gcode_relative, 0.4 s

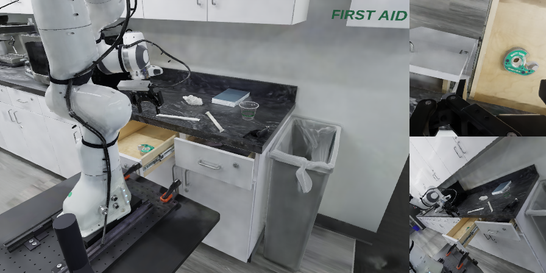R 406 189 96, 8 -5 -100, -26 96 -7, 83. Camera -385 -612 553, 75 48 -46, 54 -84 0

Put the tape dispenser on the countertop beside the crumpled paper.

G91 G1 X11.8 Y41.5 Z-91.7 A1.3 B2.5 C7.2 S83.0
